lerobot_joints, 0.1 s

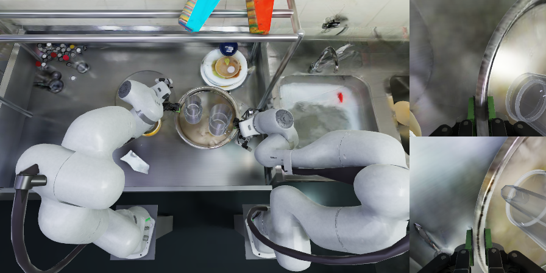R joints -90 30 83 -158 -49 171 -120, 433 -187 118, 25 35 -90, 32 85 42, 16. L joints -28 9 11 -136 -55 153 42, 524 114 137, 19 -42 -89, -22 -90 38, 16. Camera 46 -38 1140, 32 1 -95, 0 -100 -1
{"right_j1.pos": -89.7, "right_j2.pos": 29.7, "right_j3.pos": 83.3, "right_j4.pos": -158.1, "right_j5.pos": -48.6, "right_j6.pos": 171.1, "right_j7.pos": -119.7, "right_grip.pos": 19, "left_j1.pos": -28.5, "left_j2.pos": 9.0, "left_j3.pos": 11.4, "left_j4.pos": -136.3, "left_j5.pos": -54.7, "left_j6.pos": 152.8, "left_j7.pos": 42.0, "left_grip.pos": 18}

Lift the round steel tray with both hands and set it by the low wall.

{"right_j1.pos": -83.9, "right_j2.pos": 32.3, "right_j3.pos": 72.6, "right_j4.pos": -157.3, "right_j5.pos": -51.3, "right_j6.pos": 176.2, "right_j7.pos": -123.1, "right_grip.pos": 0, "left_j1.pos": -28.9, "left_j2.pos": 13.5, "left_j3.pos": 8.1, "left_j4.pos": -135.0, "left_j5.pos": -64.7, "left_j6.pos": 159.6, "left_j7.pos": 49.6, "left_grip.pos": 0}
